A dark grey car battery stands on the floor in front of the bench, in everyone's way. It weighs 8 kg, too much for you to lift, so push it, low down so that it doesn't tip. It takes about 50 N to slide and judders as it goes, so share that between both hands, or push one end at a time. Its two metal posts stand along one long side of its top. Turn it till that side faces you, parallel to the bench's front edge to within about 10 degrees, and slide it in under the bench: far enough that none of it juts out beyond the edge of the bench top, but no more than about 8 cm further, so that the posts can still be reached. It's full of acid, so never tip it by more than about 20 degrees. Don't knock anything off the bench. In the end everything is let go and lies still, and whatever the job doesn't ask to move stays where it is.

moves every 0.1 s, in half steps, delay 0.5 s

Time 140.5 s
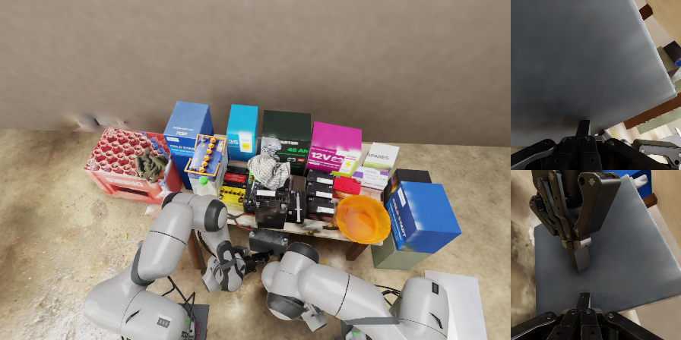C556 R525851360462521590533412534000e522719300 L514850362583527549548421463000e444714352

R494510487496496499500 L498514488497500503500
R490520476492494501500 L499528479494502506500
R488532479490492501500 L503540478492502507500
R489542487488492502500 L505550479493502509500
R490546495488494502500 L510554486494500508500
R491548503487494505500 L513558494494498508500
R495540521491496505500 L515548507498496505500
R502532535493498505500 L515536520501494502500
R511524545497502503500 L514522529502494499500
R516518547499504503500 L513512531503492497500
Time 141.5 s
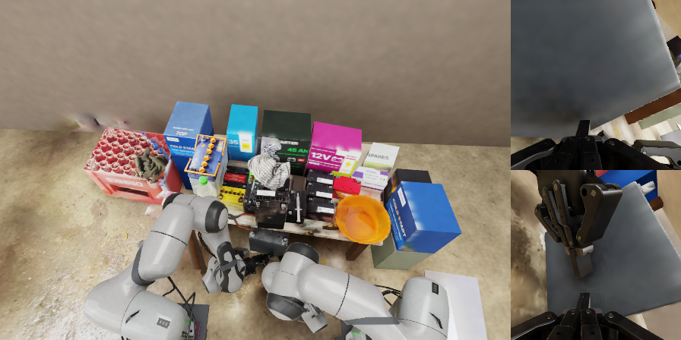C556 R523853357459524588532413538000e522720300 L514852360583529548549421463000e445715351

R518512547501506504500 L512504534502492495500
R519512542501506504500 L514498542504490494500
R520510546501506504500 L514496546504490494500
R522506552503508503500 L516494552506488492500
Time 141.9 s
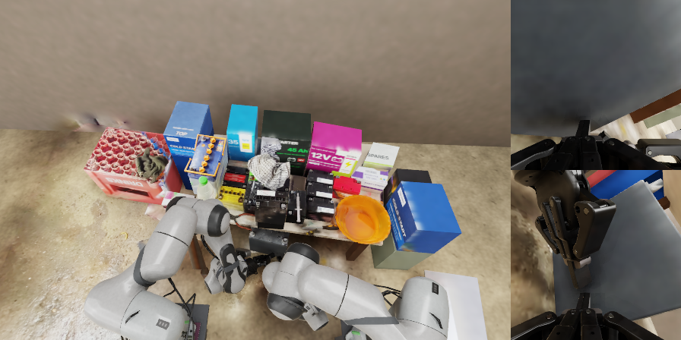C556 R522855359457525586533415541000e523721300 L516856361582529548550422462000e446719350

R526504557503508503500 L517490555506488492500
R528502562505510502500 L516488560507488491500
R529502564505510502500 L518486564507488491500
R532500569505510502500 L519484567507488491500
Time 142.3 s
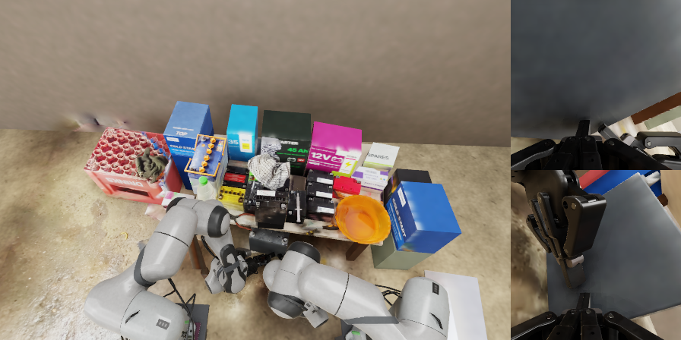C556 R522855361457525587534415541000e523721301 L516857361582529549550422462000e446720349

R534496575507512502500 L519482574509486490500
R535496577508512504500 L519480574509486490500
R535496577508512504500 L519480574509486490500
R535496577508512504500e521512531 L519480574509486490500
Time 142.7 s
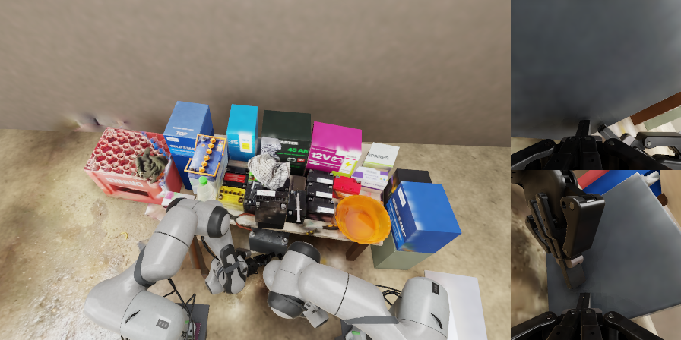C556 R522855361457525587534416541000e523721301 L516857361582528549549422462000e446720349

R535496577507512502500e521512531 L519480574509488490500
R535496577507512502500 L519480574509488490500
R535496577507512502500 L519480574509488490500
R535496577507512502500 L519480574507488491500
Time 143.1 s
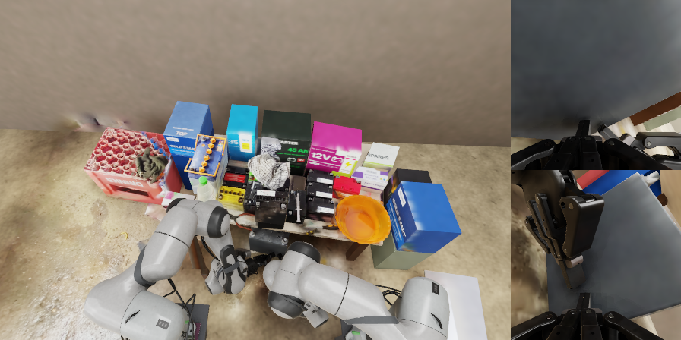C556 R522855361457525587534416541000e523721301 L516857361582527549549422462000e446720349

R535496577507512502500 L519480574507488491500
R535496577507512502500 L519480574507488491500
R539490575509512501500 L517476574509488490500
R541486575510512499500 L516474577509486490500
R545480575512510498500 L515470580509486490500
R548476577513510495500 L513468580509486490500
R548472577515510495500 L514464582511486488500
R550468578516510492500 L512462583511486488500
R551466580518510492500 L512460585511484488500
R552462582519510493500 L513458587511484488500
R552460584519512493500e516496533 L512456589511484488500
R552458584519512493500e516494533 L514456590511484488500
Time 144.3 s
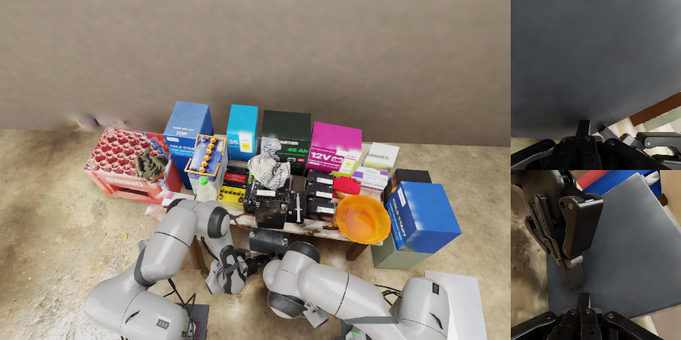C556 R522855361457525587534416541000e523721301 L516857361582527550549421462000e446721349

R551458586519512493500 L514458590511484488500
R550458589520512495500 L515458592511484488500
R550458591518512496500 L515458592513484487500
R550458591518512496500 L518458595513484487500
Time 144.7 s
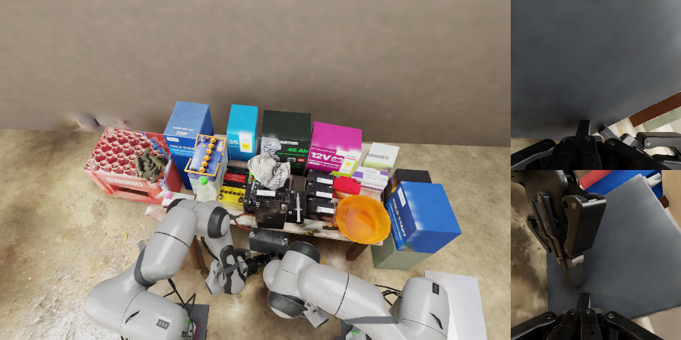C556 R523855361456525587532414541000e523721301 L516857362582527550548421462000e446721349

R548458591518512496500 L518460595513484487500
R547458592518512496500 L513458593513484487500e489496506
R548458596520510495500 L514458595513484487500
R548458596518510496500 L514460595513484487500
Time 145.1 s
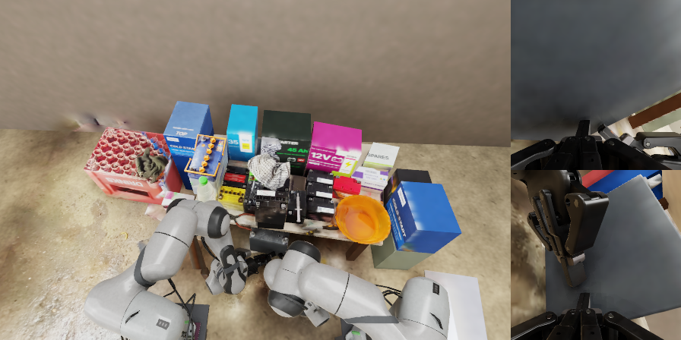C556 R523855362456524587530413539000e523721302 L517856362582526550548421462000e446721349

R545458594518510498500 L511460592511484488500
R543458595518512498500 L511460592511484488500e487496506
R544456597520512497500 L514460595513484487500
R544456597520512497500 L511460593513484487500
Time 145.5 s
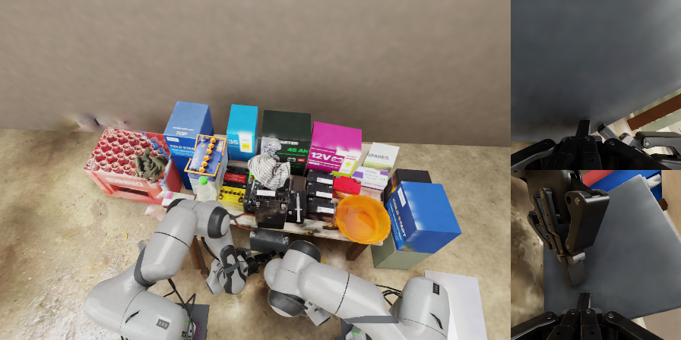C556 R524854363456524587529412539000e524721302 L517855363583525551547421461000e446721349

R542458596518512498500 L511462593511484488500
R540460596518510498500 L513464593511484488500
R537460595518510498500 L511464592511484488500
R537462595518510498500 L511466592511484488500
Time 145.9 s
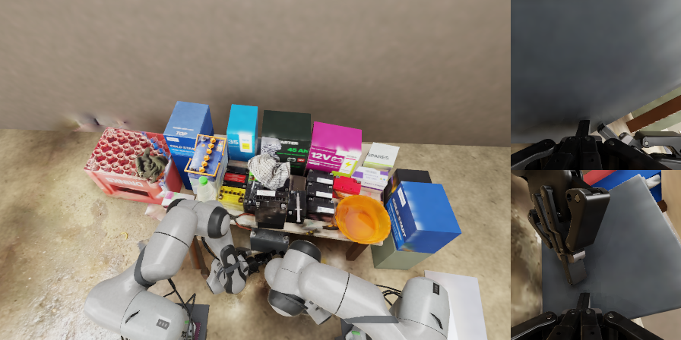C556 R525853364455523586528412538000e524721302 L518855364583523551547421461000e446721349

R535462596518510498500 L513466593511484488500
R531464597518510496500 L511468593511484488500
R532462599518510496500e517498532 L511466593511484488500e489500504
R530462604518510496500 L512466595511484488500
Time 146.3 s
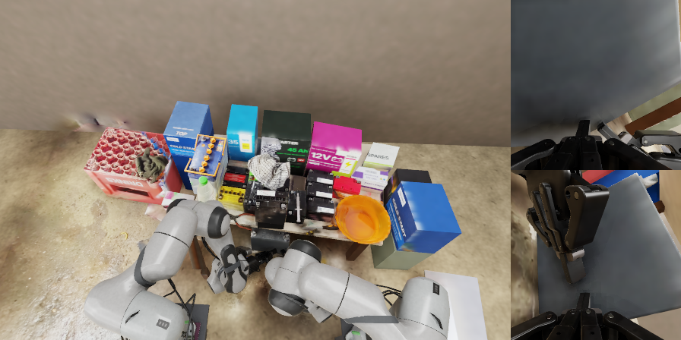C556 R526852365455522587527411537000e524721303 L519854365583522552546421460000e446721349

R531462601518510498500 L511466593511484488500
R530462598516510499500 L506464591511484488500e487500505
R530462600518510498500 L507464593511484488500
R530460604518510498500e517500530 L507464593511484488500
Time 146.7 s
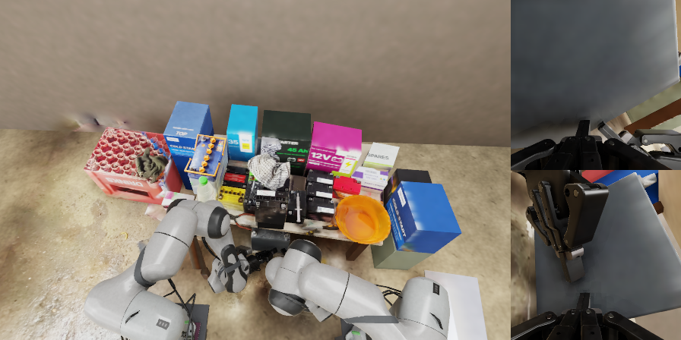C556 R527852366455522587526410536000e524721303 L519853366583521552546421460000e446721349

R527462607518508498500 L507462595513484487500
R528460605518508498500e516500528 L502462592511482488500
R527460609518508498500 L502460592513482487500
R527460603518508498500 L499462589511482488500
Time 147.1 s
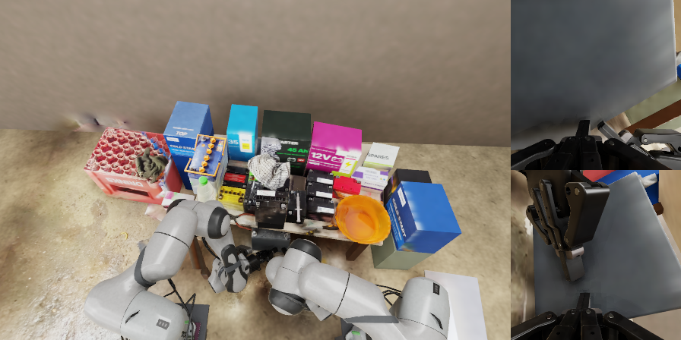C556 R527851367455521587524409535000e524721303 L519853366583520553545421459000e446721349

R523462602518510498500 L502464590511482488500e485502505
R525460603518510498500 L505462594511482488500
R524460606518508498500e515500526 L505462594511482488500
R522460611518508498500 L506462595513482487500
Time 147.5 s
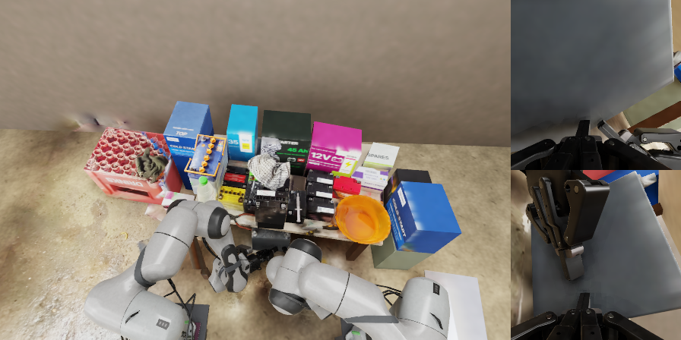C556 R528851368454521586523409534000e524721303 L520852367583519553545421459000e446722349

R518460614519508500500e516500528 L506462597513482487500e485504505
R520458614520508497500e515500526 L507462599512482485500
R518460612519508500500 L507462599513482487500
R511466604517508500500 L507466595509482489500
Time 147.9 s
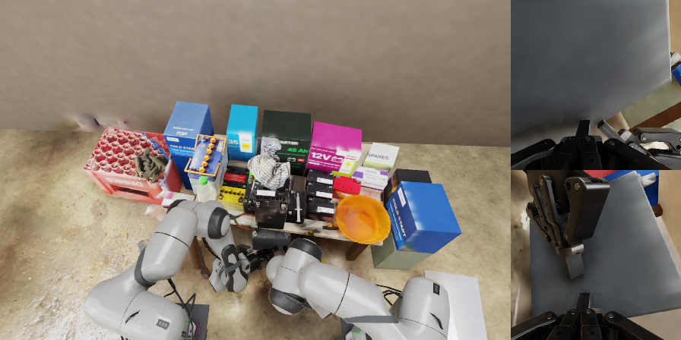C556 R529851369454521586522408534000e524721304 L520852368582518554544421458000e446722349

R504470598515510501500 L508472590507484491500
R503474594513508502500 L507474588506484492500
R500500500500500500500 L500500500500500500500
hold
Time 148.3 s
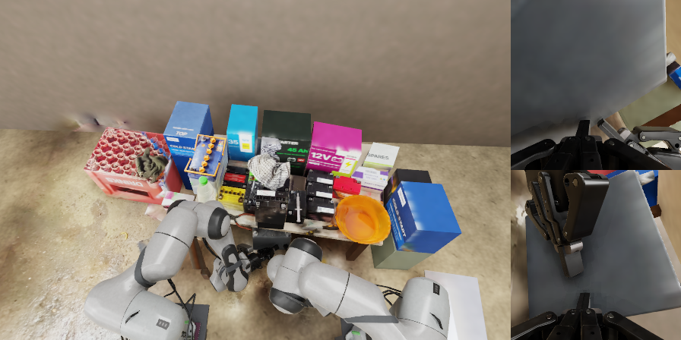C556 R530849372454520586520407532000e525721304 L521851370582516555543421457000e446722349

hold
hold
hold
hold
